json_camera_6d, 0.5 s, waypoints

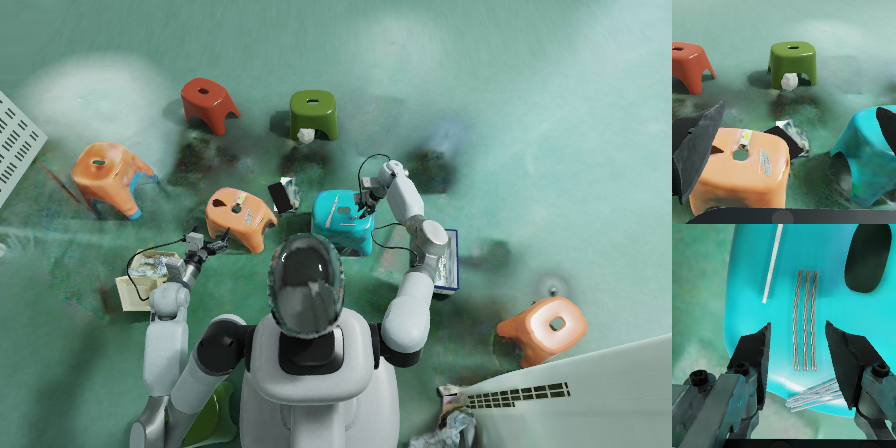R 103 -41 1608, -35 49 80, -17 -87 46, 34. L -402 2 1234, 23 -71 67, 97 20 -11, 92. Camera 1678, 1 -46 -89
{"right": {"position": [0.103, -0.041, 1.608], "rotation": [-0.922, -0.024, -0.386, -0.168, -0.874, 0.456], "gripper": 0.034}, "left": {"position": [-0.402, 0.002, 1.234], "rotation": [0.058, -0.674, -0.736, 0.973, 0.205, -0.111], "gripper": 0.092}}

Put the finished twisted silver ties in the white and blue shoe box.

{"right": {"position": [0.100, -0.029, 1.645], "rotation": [-0.923, -0.022, -0.385, -0.168, -0.875, 0.454], "gripper": 0.034}, "left": {"position": [-0.402, 0.002, 1.234], "rotation": [0.058, -0.674, -0.736, 0.973, 0.205, -0.111], "gripper": 0.092}}
